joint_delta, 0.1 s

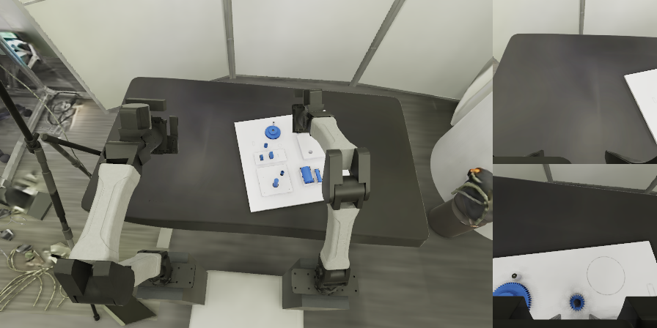R joints 6 125 96 -21 0 1, 535 -190 54, 64 7 -76, 10 -99 -1, 33. L joints 0 72 72 -41 0 1, 337 249 233, 75 0 -66, -1 -100 -1, 73. Camera -95 -15 934, 47 2 -88, 5 -100 0

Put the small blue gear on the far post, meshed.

R500521519499504504499 L500500500500500500501
